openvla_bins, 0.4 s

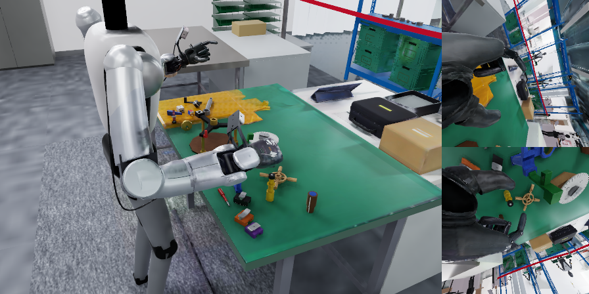R 118 14 1122, 2 27 96, 92 -38 9, 51, tips 79 127 74, 42 145 147, 26 99 68, 2 107 71, -20 113 68. L -51 -446 1628, 84 18 -52, -42 82 -39, 96, tips 66 -97 113, 1 -168 154, -8 -97 68, -29 -99 69, -49 -97 67. Camera 768, 0 -86 -51

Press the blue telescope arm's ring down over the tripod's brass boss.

112 148 143 166 111 158 96 124 131 125 128 123 127 128 128 128 128 128 128 128 128 128 111 145 134 158 121 174 255 128 128 128 128 128 128 128 128 128 128 128 128 128 128 128
